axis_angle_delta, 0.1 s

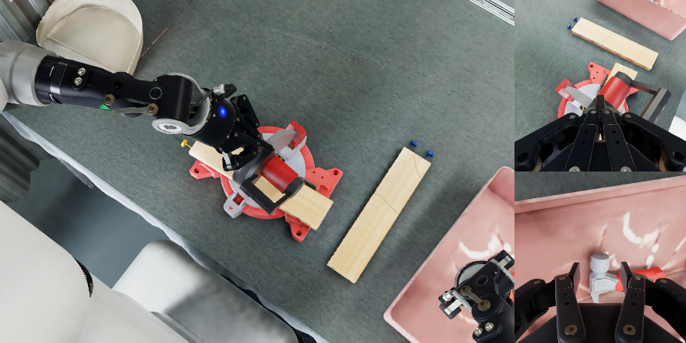R 433 -431 89, 24 -13 -96, 93 -26 27, 49. L 405 -13 208, 30 -55 -78, -88 -48 0, 0. Camera 138 -179 1102, 24 16 -96, 56 -83 0

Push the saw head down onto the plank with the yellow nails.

right position: 0.3 -1.1 -1.3; rotation: -0.61 -0.57 -0.56 1.7; gripper: 4.9
left position: -0.8 0.3 -1.0; rotation: 0.84 0.50 0.21 0.5
